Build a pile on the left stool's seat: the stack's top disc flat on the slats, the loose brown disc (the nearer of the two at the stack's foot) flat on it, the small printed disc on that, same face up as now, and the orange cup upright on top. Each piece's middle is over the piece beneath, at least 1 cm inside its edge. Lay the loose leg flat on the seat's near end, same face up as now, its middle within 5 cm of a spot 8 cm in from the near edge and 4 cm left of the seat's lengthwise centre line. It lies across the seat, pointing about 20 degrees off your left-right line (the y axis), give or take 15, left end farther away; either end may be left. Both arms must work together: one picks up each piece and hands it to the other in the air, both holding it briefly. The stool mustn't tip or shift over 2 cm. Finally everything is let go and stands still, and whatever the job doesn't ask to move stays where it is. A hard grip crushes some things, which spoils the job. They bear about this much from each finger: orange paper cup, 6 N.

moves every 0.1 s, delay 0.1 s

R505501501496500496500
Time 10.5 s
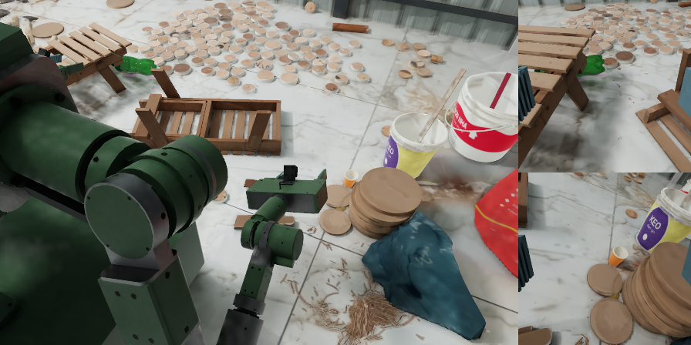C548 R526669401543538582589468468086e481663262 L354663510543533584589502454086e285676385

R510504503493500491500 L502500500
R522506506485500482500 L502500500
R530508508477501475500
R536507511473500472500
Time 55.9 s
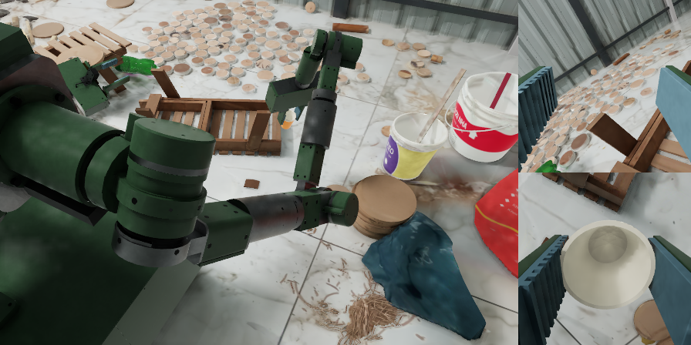C548 R514671454485594530592502539042e521650365 L400659493578497563555550434059e263667423

R437485523506496503500 L513497481504507502500
R436489524507497503500 L506499492502503501500
R436492525507497502500 L501500498
R438494524506496502500
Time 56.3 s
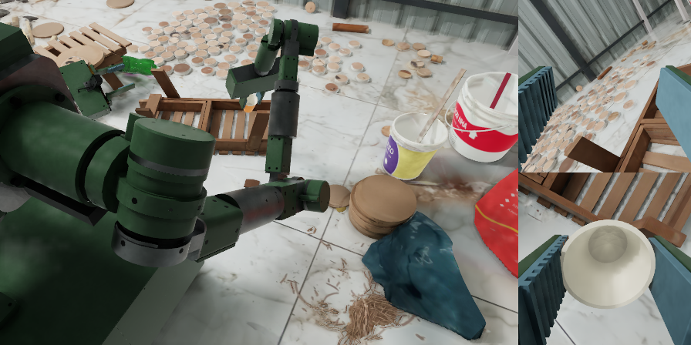C548 R488665464480590538590502544042e509652373 L405658485584496555547555431059e263666426

R436494525507496503500
R436494525507497503500
R436494525507497503500
R436494526507497502500
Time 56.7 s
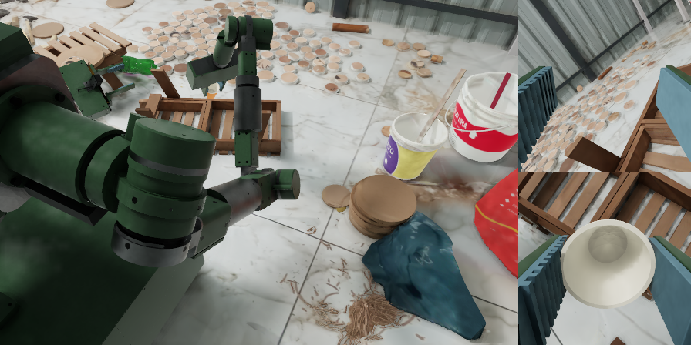C548 R461662475474585546588500548042e494653379 L405658485584496555547556432059e263666426

R438494525506497502500
R436494525507496503500
R437494524507497502500
R442494522506497502500
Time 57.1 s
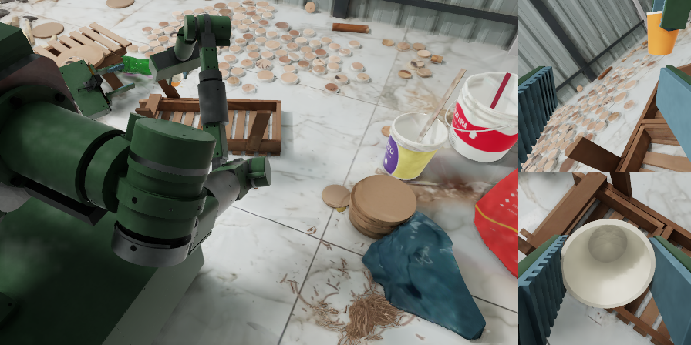C548 R434660486469579553585498552042e480652384 L405658485584496555547556432059e263666426

R448494520506497502500
R464496513504498501500
R479498508
R490499504
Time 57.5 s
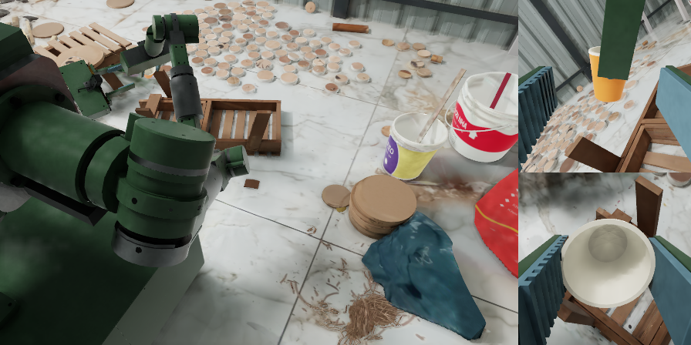C548 R416659493466575557584496555042e470649387 L405658485584496555547556432059e263666426

R497499501e504499501
Re506500500
hold
hold
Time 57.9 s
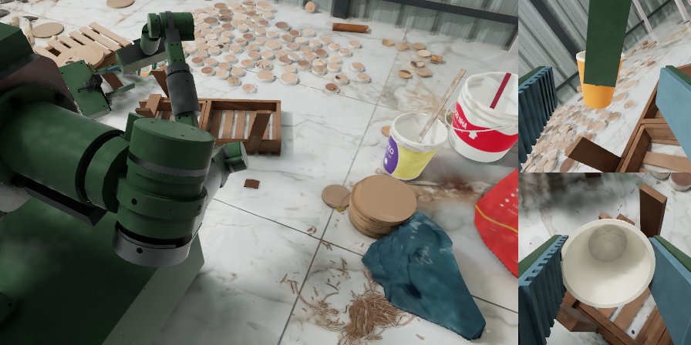C548 R414658493466574557583496555042e469648388 L405658485584496555547556432059e263666426

hold
L507499505
L514498510
L521497515
L526498518
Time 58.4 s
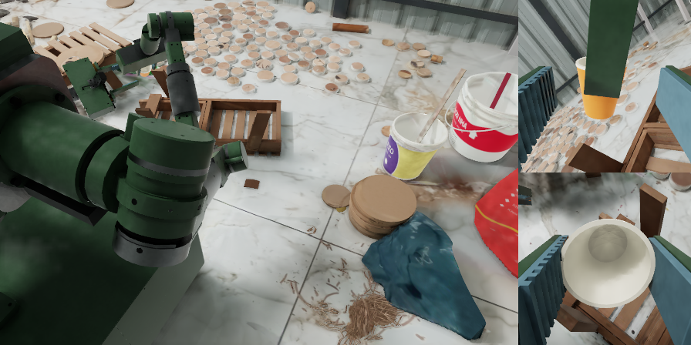C548 R414658493466574557583496555042e469648388 L409657488584496555547556432059e267667429

L521497515
L516497511
L509498505500501500495
L503499501500501500495
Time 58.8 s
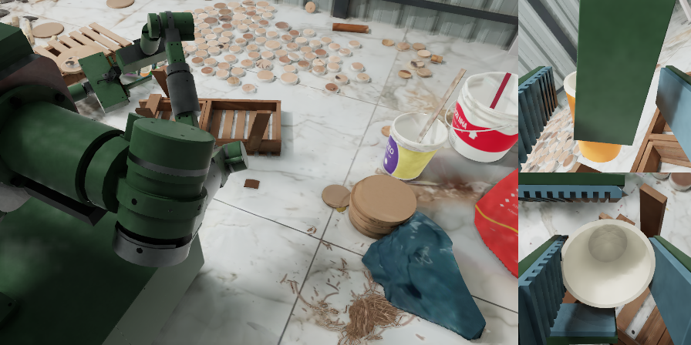C548 R414658493466574557584496555042e469648388 L416656494583496555547556432058e275668434

L500499501500500500495
L500500501500500500495
L501500500500500500495
L501500500500500500495
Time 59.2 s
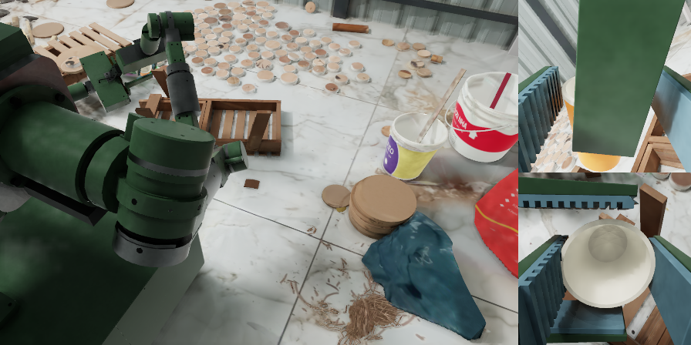C548 R414658493466574557584496555042e469648388 L417656494584496554547556432052e275668434

L500500501500500500495
L501500500500500500495
L501500500500500500495
L501500501500500500495
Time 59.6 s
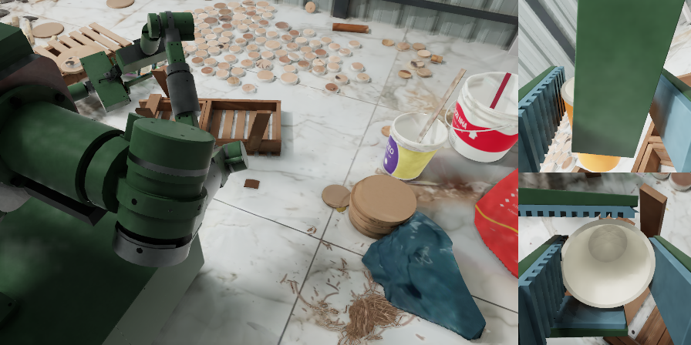C548 R414658493466574557584496555042e469648388 L417656494584496554547556432045e275668435

L500500501500500500495
L500500500500500500495
hold
hold
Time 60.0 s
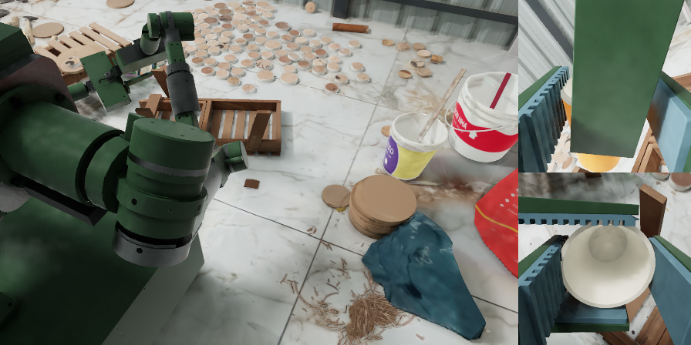C548 R414658494466574557584496555042e469648388 L417656494584496554547556432041e275668435

R500500500501500501517
R500499500501500501517
R503495495500500500506
R505489492
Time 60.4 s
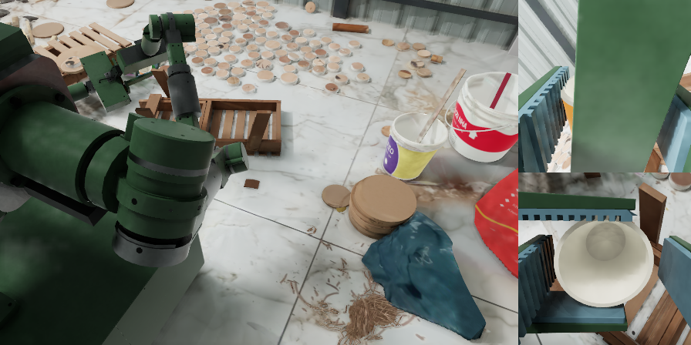C548 R414658493466574557584497555058e470648387 L417656494584496554547556432041e275668435

R512481482e518501499 L494499506498497499500
R519474472e523502497 L489498511497495498500
R531481461 L474497523494490496500
R538490453 L461496533491485494500
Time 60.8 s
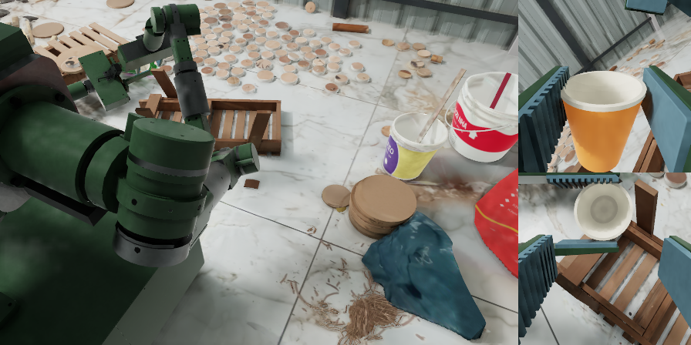C548 R421650484466574558583496555058e476650386 L414656498580496559552553433041e275668433

R538497455 L449495537490482492500
R533497460 L442494538490480491500
R523499472 L439495535490479490500
R514500483 L437495532491479489500
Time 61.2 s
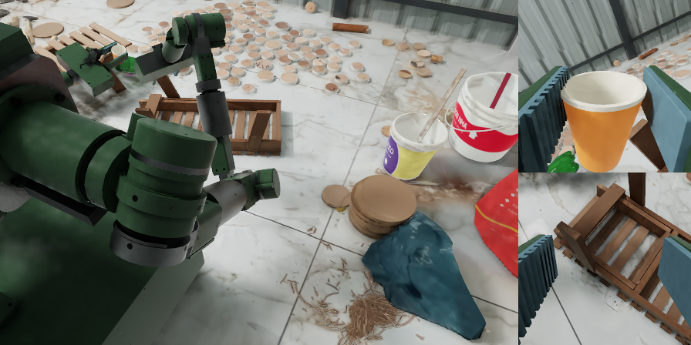C548 R435647466466574558584496555058e486656378 L391653514561497580575536444041e271670425

R506499493 L436495527492480488500
R502500498 L433494525493480487500
L435496520494480488500
L434495516495480488500e510507470
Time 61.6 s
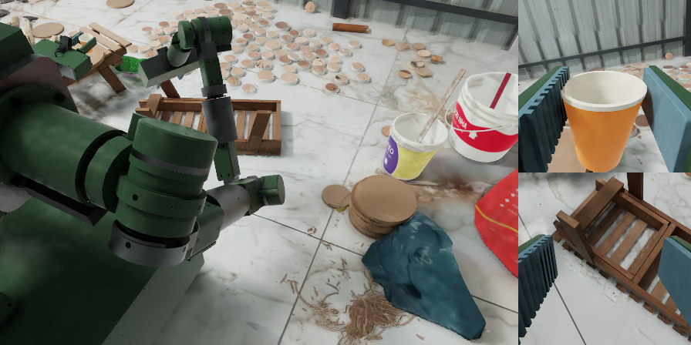C548 R437647464466574558584496555058e488657376 L363650526533498594593515468041e271672414

L449503512497485491500e509506475
L466512509498490493500
L482515507499495497500
L494516505
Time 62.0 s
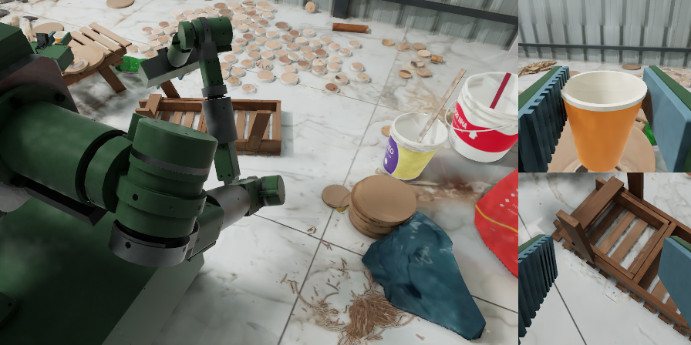C548 R437647463466574557584496555058e488657376 L344652531514500599599501486041e274674405

L499509503
L499502501
hold
hold
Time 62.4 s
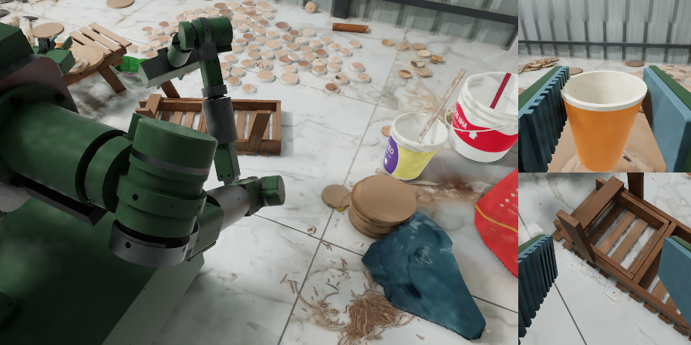C548 R437647463466574557584496555058e488657376 L343656532513500599599501487041e274674404

hold
L502505503500499499500
L502510505
L503517507
L502521507
L501516504
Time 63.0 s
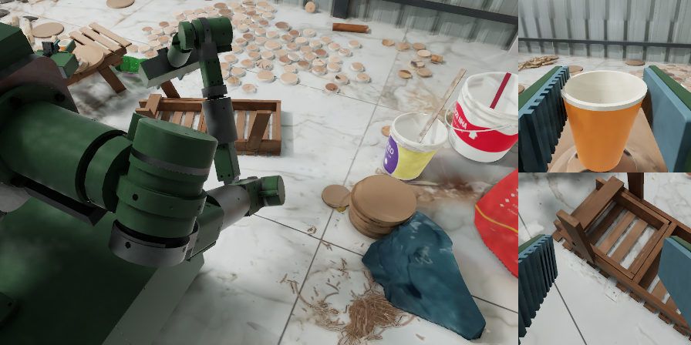C548 R437647463466574557584496555058e488657376 L344661534512500599599500488041e276675404

L500510501
L500505500500500499519
L500501500500500499519
L500500500500500500507
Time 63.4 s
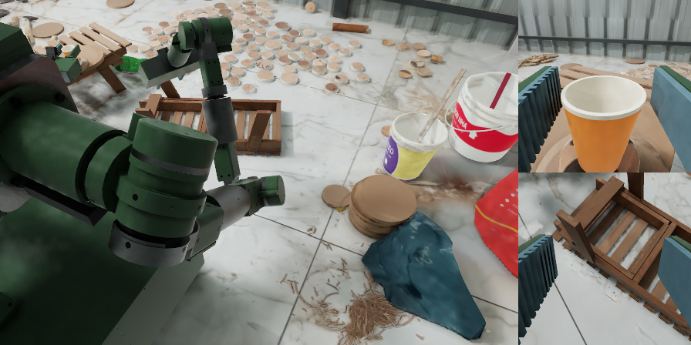C548 R437647463466574557584496555058e488657376 L344664535512500599599499488056e276675404

hold
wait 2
L500494499
L500488498
L499476490497500500512
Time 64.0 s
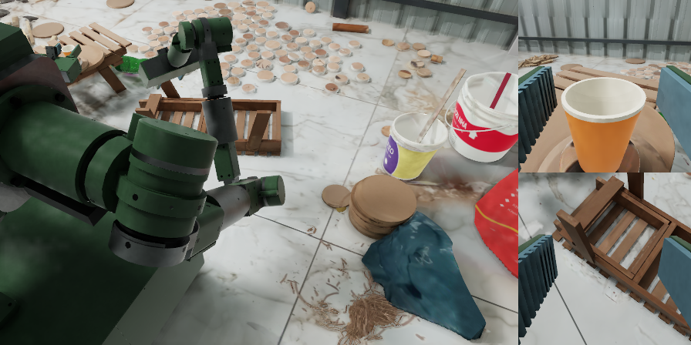C548 R437647463466574557584496555058e488657376 L344663534512500599599500488060e276675404

L498468483495501501512
L498471473488504501500
L496479466482505502500
L498487473486504501500
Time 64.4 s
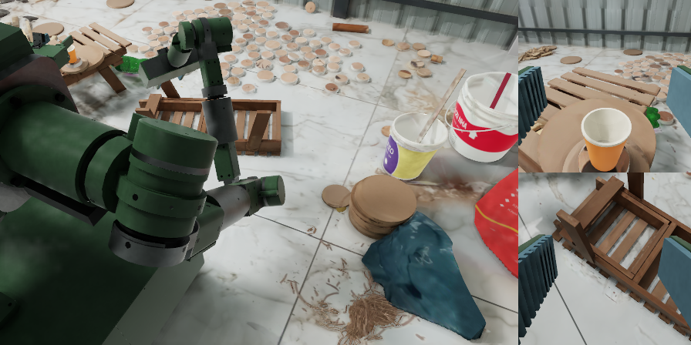C548 R437647463466574557584496555058e488657376 L343651526514513598599501485072e273674405

L499492483492503501500
L500496492497501500500
L500499498
hold
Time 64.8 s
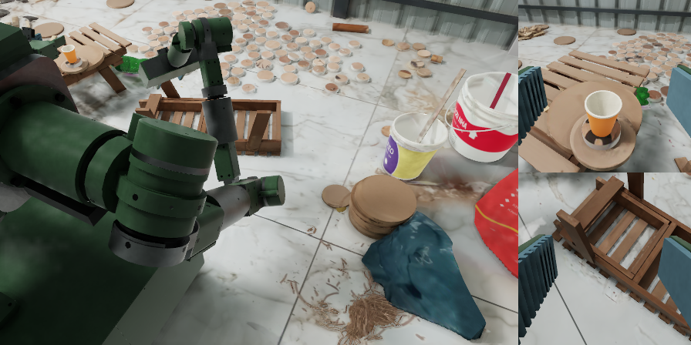C548 R437647463466574557584496555058e488657376 L342648519517523596598500482072e270673409

hold
hold
hold
hold
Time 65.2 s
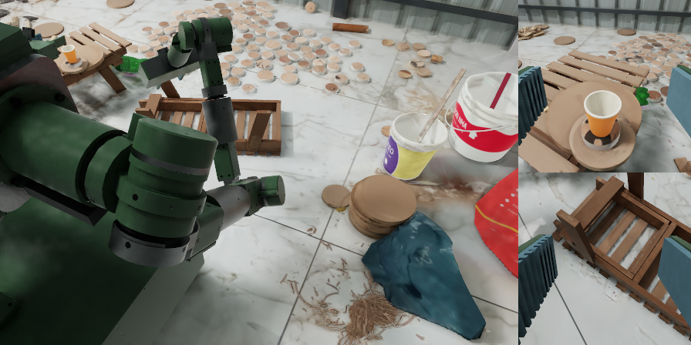C548 R437647463466574557584496555058e488657376 L342648519517523596598500482072e270673408

hold
hold
hold
hold
